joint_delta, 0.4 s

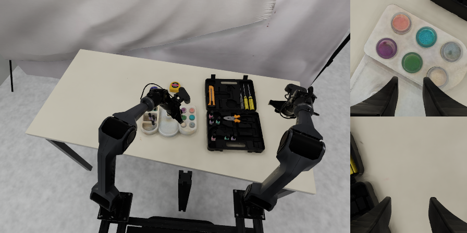R joints -23 105 -75 -1 45 1, 379 -477 136, 33 -18 -93, -46 -89 1, 40. L joints -23 120 -88 -19 45 48, 398 10 101, 17 -35 -92, -90 -44 0, 25. Camera -132 15 962, 51 1 -86, 0 -100 -2

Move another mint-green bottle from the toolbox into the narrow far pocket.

R500500500500500500501 L405509470540477383501
